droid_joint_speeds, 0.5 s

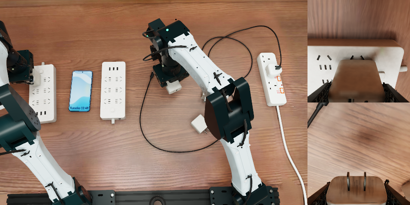R joints 29 136 121 -82 0 5, 378 -42 76, -13 -6 -99, 39 -92 0, 47. L joints 25 132 114 -69 1 -71, 415 437 75, 4 0 -100, 99 10 4, 47. Camera 47 29 905, 30 -1 -95, -3 -100 0

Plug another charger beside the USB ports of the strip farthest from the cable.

[0.00, 0.00, 0.02, -0.02, -0.01, 0.00, 0.96, 0.00, 0.02, 0.01, -0.02, 0.00, 0.00, 0.96]
